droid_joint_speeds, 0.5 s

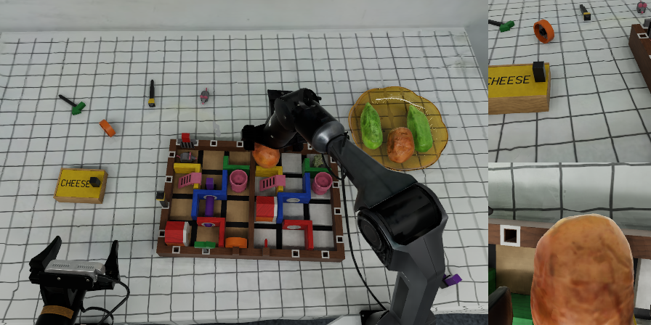R joints 28 115 -91 5 56 25, 395 -84 97, 18 15 -97, 1 -99 -15, 78. L joints -3 0 1 -7 24 9, 172 281 132, 93 -8 -37, -11 -99 -5, 102. Camera 0 -2 866, 42 -3 -91, -4 -100 2

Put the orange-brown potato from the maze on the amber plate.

[0.00, 0.00, 0.01, 0.00, 0.00, 0.00, 0.22, 0.00, 0.00, 0.00, 0.00, 0.00, 0.00, 0.00]
